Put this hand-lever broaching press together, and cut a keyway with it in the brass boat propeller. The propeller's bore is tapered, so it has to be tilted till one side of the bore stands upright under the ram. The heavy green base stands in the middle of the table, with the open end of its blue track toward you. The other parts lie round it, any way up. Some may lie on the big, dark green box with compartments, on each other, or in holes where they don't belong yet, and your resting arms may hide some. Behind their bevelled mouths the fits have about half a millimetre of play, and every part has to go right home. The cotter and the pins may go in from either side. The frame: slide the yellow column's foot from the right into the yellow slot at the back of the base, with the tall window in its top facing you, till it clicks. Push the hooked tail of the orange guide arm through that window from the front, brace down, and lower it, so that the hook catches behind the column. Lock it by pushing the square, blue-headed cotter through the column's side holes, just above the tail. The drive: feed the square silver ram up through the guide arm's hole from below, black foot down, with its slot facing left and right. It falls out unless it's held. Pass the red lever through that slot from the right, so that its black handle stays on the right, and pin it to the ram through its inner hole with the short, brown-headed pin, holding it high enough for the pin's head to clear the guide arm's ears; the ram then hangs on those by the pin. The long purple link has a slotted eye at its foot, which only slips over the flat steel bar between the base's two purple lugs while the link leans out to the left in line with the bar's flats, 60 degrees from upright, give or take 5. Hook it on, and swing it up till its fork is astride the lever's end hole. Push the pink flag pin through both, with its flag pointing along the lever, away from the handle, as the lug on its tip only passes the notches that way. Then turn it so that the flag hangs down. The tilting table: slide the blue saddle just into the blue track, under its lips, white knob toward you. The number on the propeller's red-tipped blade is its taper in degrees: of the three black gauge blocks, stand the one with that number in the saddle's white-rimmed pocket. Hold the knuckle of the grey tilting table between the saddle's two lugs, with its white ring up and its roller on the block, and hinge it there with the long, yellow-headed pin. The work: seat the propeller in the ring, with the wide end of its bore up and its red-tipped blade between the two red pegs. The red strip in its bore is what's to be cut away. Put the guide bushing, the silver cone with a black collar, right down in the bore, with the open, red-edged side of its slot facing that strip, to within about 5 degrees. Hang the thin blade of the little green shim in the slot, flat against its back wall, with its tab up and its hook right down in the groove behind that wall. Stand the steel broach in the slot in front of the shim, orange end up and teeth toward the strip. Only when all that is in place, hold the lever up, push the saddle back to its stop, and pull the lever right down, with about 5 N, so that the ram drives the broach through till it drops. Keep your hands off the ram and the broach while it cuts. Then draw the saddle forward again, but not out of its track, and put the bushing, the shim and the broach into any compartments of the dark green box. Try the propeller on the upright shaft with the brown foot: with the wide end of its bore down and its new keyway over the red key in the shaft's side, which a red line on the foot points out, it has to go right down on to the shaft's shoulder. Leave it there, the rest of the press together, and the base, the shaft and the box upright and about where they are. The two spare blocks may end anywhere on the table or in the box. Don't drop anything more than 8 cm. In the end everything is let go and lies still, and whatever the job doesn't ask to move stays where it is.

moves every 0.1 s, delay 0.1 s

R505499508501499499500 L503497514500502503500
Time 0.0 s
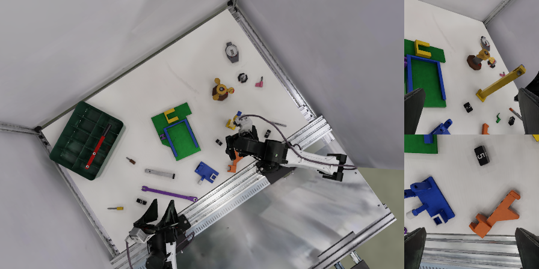C585 R532808264453584527585535539085 L464770211490497599575434505086

R509499516503498499500 L507494529499504505500
R513498523504496498500 L509491542499506508500
R511498516504494499500 L503489535502502508500
R511497513505491498500 L501484534506501509493
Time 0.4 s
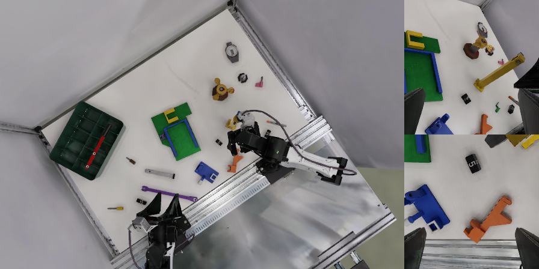C585 R535808269455584530587534536085 L468773219498504600577436504086

R512497513506490498500 L505479533509502509493
R515497518506490498500 L510480540509504510494
R512497514505492498500 L509486533506504508500
R513497513506490498500 L510487532507503509500
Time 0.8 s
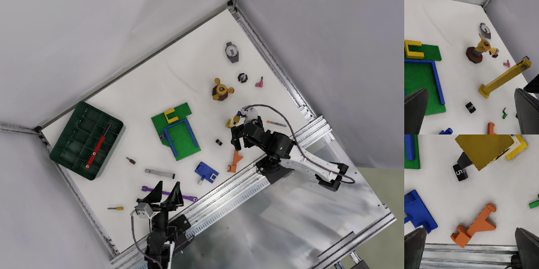C585 R539807275455584531586532540085 L470773230501505600581442502079

R513497512507489498500 L512484531510504509500
R517496517508490499500 L517484536511505510500
R519495519509490498500 L520490541509506510494
R519496517509489498500 L521495541508505510494
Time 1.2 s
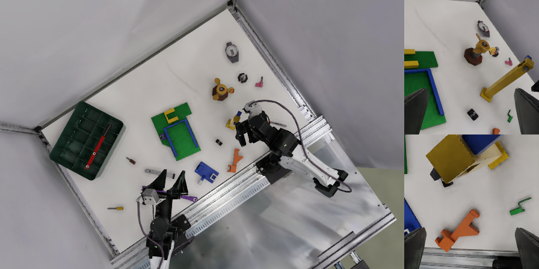C585 R543806280455583534585528545085 L475774240507504600585448496078

R518496517509488497500 L522494539510505510495
R512497511507489498500 L515488525511503507500
R512496510508489498500 L515487523512503507500
R513495510509489498500 L517489523512504507500
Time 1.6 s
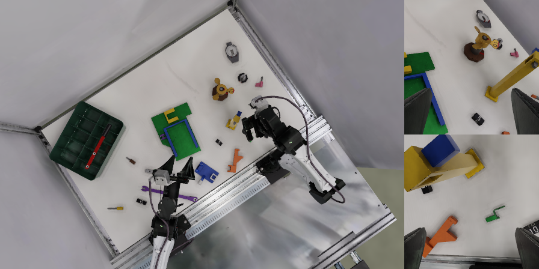C585 R549805286456581538584523549085 L482780251513507599589455492073

R517494514510490498500 L523498530510505508500
R513496510508491498500 L518500523508504506500
R513497509508490497500 L519499521509504506494
R513497509509489497500 L521496520511504506494
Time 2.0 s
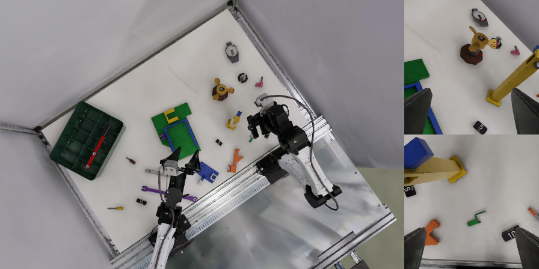C585 R555804290456579542583518553085 L488784259518507598591461486072

R517496512510490497500 L527502524510505507500
R512496509508492498500 L521503518508503506500
R510495508509491497500 L520503516509503506500
R510495507509490497500 L521500516511503506500
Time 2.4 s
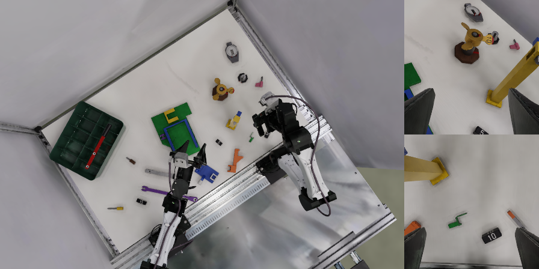C585 R560803293457578546581512557085 L496791265523507597592467481067

R516493510511491496500 L527506519511504506500
R512495508509493497500 L520505514508503505500
R503496504506492498500 L520505512509503505494
R496498500503492500500 L521502511510503505494
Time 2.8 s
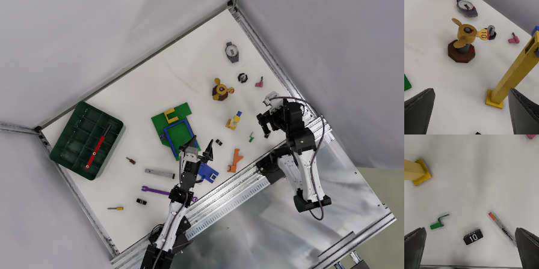C585 R565802295459576550580505559085 L503798270527507596593473475067

R495498500502494500500 L527509513511505506500
R496498500502495501500 L522508510508504505500
R497498500502496501500 L521507508509504504500
R497498500502496501500 L522504506511504504500
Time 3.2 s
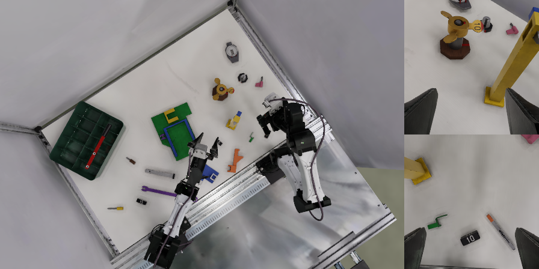C585 R565801295457575550578503563085 L510807273532508595593479470062

R498498500 L528510507511505504500
R498499501 L522508505509504504500
L520508503509503504495
L520506502511503503495
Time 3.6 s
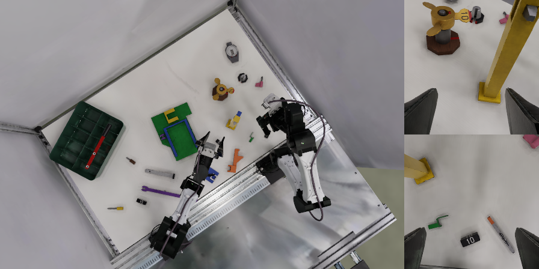C585 R564801295455575549576503565085 L517815274537508593592485465061

R500499502 L526512502511504504500
R500498502 L521510501509503503500
R500498502 L519510499509503503500
R500498502 L518504500511503502500
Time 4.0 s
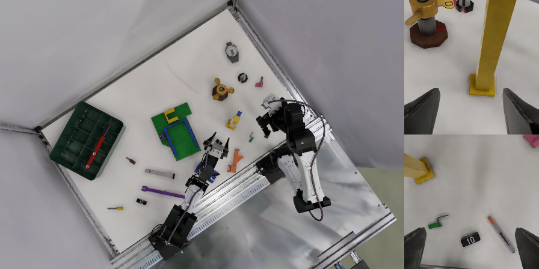C585 R564801295455575549576503565085 L524825273541508591591491460057

R500498502 L519506500511503502500
L518507499509503502500
L515499506509502501500
L512490512510501499500
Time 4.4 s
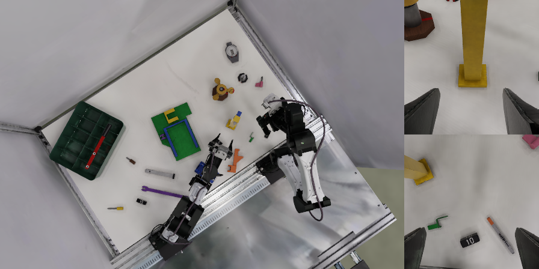C585 R564801295455574549576503565085 L529834272544509589590496456057

L511486516509500498500
L511485516508500497500
L509484513508500497500
L509485512507500498500
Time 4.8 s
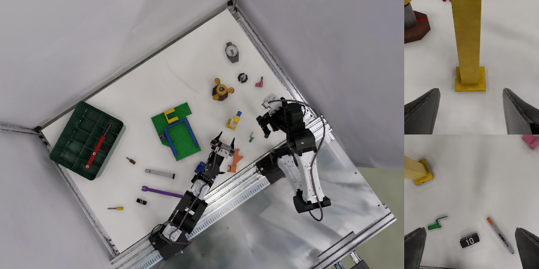C585 R564801295455574550576503565085 L531836275545507589589497455057

L508487511507500498500
L509487511507500498500
L509487511506500498500
L507486509506500498500
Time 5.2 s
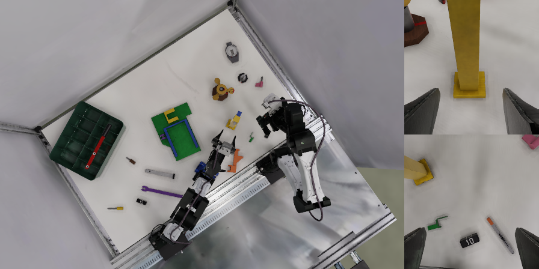C585 R564801295455574550576503565085 L532838277545506589589498455057

L506484507506500498500
L505484505506500498500
L504485504506500498500
L504484504506500498500
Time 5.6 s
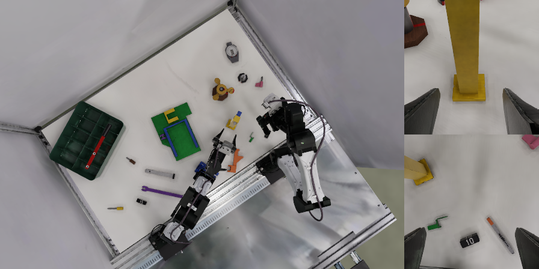C585 R564801295455574550576503565085 L533838278545506589589498455057

L504483504506500498500
L504484504505500498500
L503488503504500498500
L502493501
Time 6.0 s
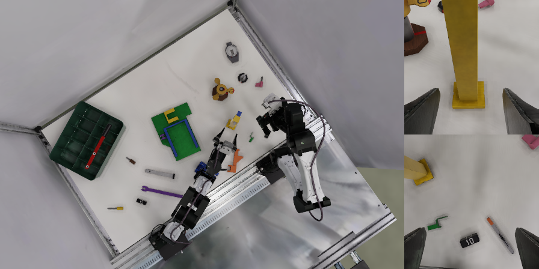C585 R564801295455574550576503565085 L534835279545502589589499455057

L500497500
hold
hold
hold
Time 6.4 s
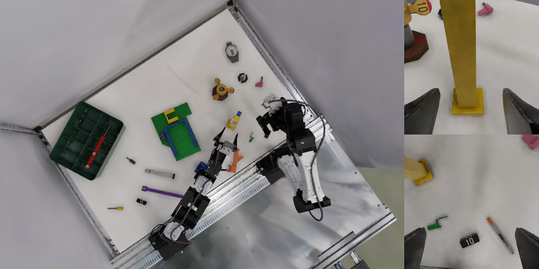C585 R564801295455574550576503565085 L534834279545500589589499455057

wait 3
L496504501498500501500
L493508503497499502500
L494510513497499502500
L497511520498498502500
L499511521498498502500
L500514520497499502500
L501516515497499502500
L502514514497500502500
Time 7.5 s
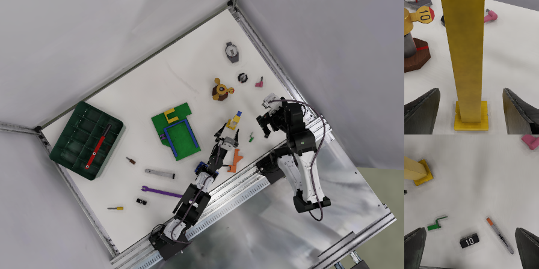C585 R564801295455574550576503565085 L536834285544498590590499456057

L500514511497500502500
L500513509497500502500
L501512509
L502512510498500501500
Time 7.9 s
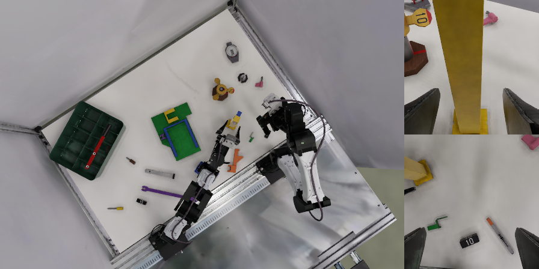C585 R564801295455574550576503565085 L537835288544498590590499456057

L502513509
L502513508
L500511505
L499509504
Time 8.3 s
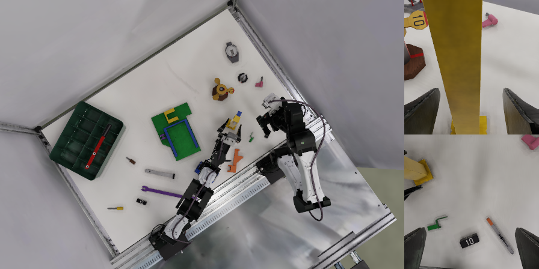C585 R564801295455574550576503565085 L539836290544497590590499456057

L498510502498500502500
L498510502497500502500
L498510502497500502500
L498509502498500502500
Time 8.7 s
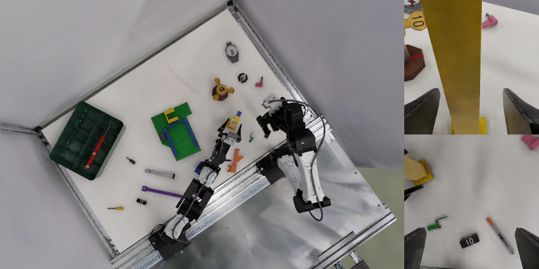C585 R564801295455574550576503565085 L539836290544497590590499456057

L498509502
L498508501
L498505501
L498500501
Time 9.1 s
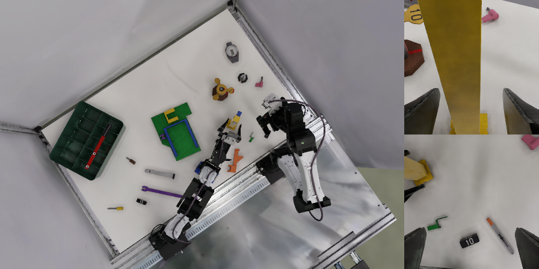C585 R564801295455574550576503565085 L539838290544499590590499456057

L499498501
L499498501
L500497500
L501497500
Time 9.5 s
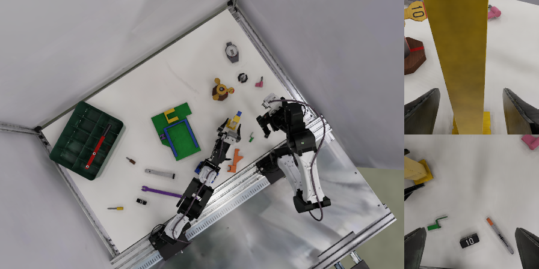C585 R564801295455574550576503565085 L538839291543500590590499457057

L501497500
L501497500
L500498500
L500498500
L500498500
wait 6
L500498500500500499460
L500498500500500499460
L500498500500500499460
L501498500500501499476
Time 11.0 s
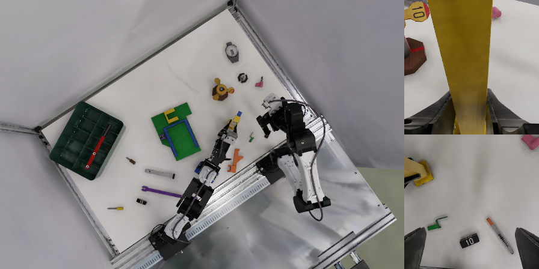C585 R564801295455574550576503565085 L538839291543500590590500457024

L501499500500500499477
L501499500500500499477
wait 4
L499497498
L498495496
L497484496500501500490
L495472497
L483466501500506501490
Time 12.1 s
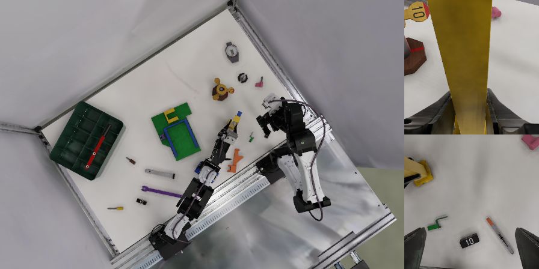C585 R564801295455574550576503565085 L538838291543501590590500457024

L472460507501510500490
L470462508502511499490
R488502495497503498500 L465469505502513500490
R477504491495506496500 L468477498501517501490
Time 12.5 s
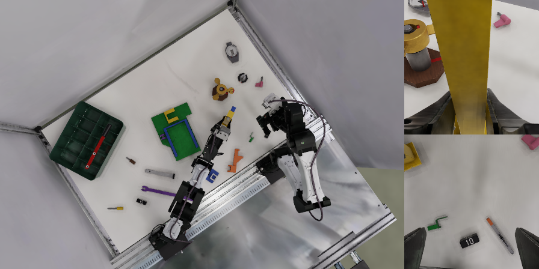C585 R564801295455574550576503565085 L528831295547502588588499453024

R467505488493509494500 L469479492500521501490
R479503495495512495500 L482480489501518501490
R481500498499518496500 L479474490504518500490
R479498496503520498500 L479470490506519500490
